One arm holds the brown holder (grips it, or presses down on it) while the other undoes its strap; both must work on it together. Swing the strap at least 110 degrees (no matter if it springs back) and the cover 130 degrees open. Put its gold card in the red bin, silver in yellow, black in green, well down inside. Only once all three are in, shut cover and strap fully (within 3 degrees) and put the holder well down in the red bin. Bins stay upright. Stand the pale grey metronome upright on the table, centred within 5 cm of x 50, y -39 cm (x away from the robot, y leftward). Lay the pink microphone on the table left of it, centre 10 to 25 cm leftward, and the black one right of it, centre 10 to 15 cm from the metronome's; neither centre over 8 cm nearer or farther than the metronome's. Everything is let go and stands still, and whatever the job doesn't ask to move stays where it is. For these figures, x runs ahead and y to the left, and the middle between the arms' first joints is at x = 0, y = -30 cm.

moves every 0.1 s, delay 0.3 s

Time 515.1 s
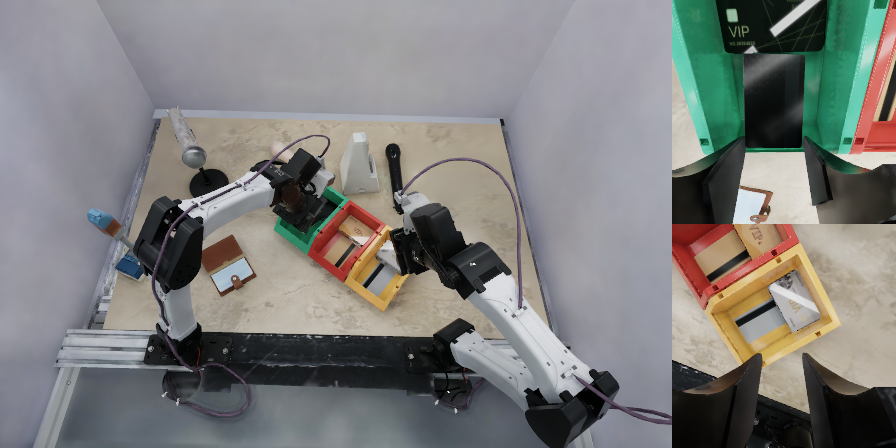C561 R545701339475578558593502538040 L483726374520594527579501439053

L496521494496500503490
L495520492496500503490
L494518491495500504490
L493517490495500504490
L492517490495501504490
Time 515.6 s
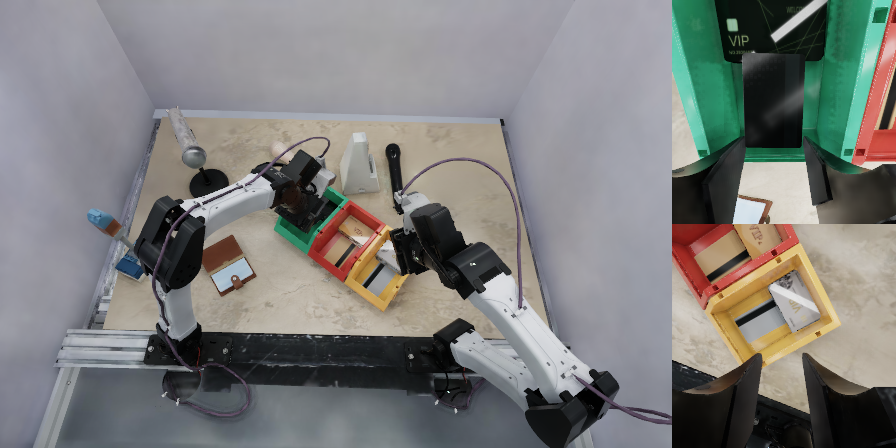C561 R545701339475578558593502538040 L484727375522593529579501439053

L492517490495501504490
L492517489495501504490
L492516489495501504490
L492516489494501504490
L492516489494501505490
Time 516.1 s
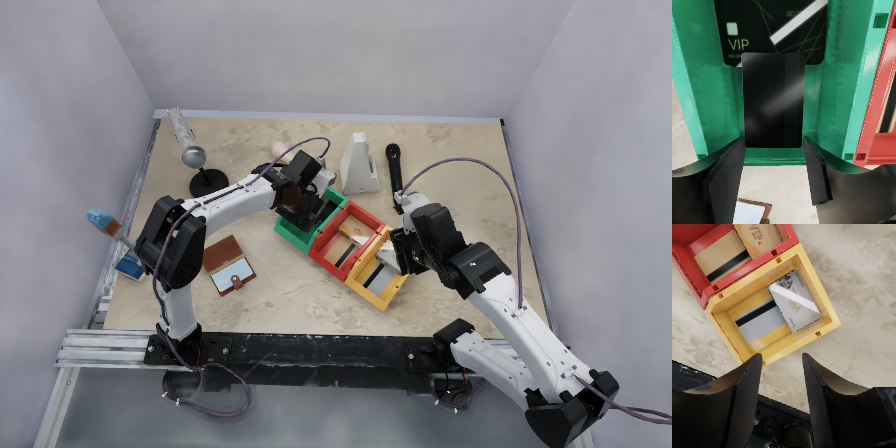C561 R545701339475578558593502538040 L484728376522593530579501439053

L491516489494501505490
L491516489494500505490
L491516489494500505490
L491516489494501505490
L491516489494501505490
L491515489494501504490
L491515489494501505490
L491516489494501505490
L491516489494500505490
L491515489494500505490
L491516489494501505490
L491515489494501505490
L491515489494501505490
L491515489494501505490
L491515489494501505490
L491515489494501505490
L491515489494500505490
L491514489495500504490
L492512489495500504490
L492509490496500503490
L493507490496500503490
